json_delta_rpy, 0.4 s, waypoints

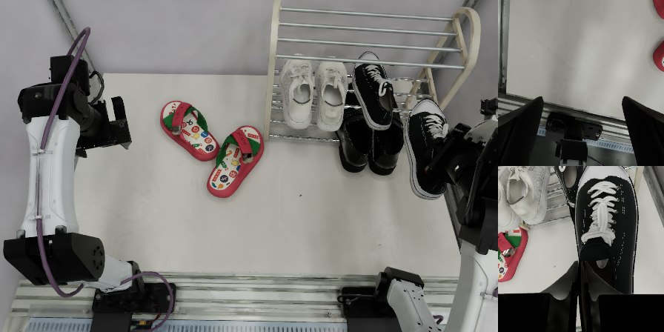R 223 -326 375, 90 -5 -43, -17 -95 -26, 4. L 278 357 281, 41 12 -90, 27 -96 -1, 86. Camera -170 26 975, 50 1 -86, 2 -100 0

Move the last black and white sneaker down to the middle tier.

{"right": {"position": {"x": 29.2, "y": -31.9, "z": -59.5}, "rotation": {"roll": -2.6, "pitch": -8.5, "yaw": 5.7}, "grip": 0.00}, "left": {"position": {"x": 0.0, "y": -0.2, "z": -0.2}, "grip": 1.00}}
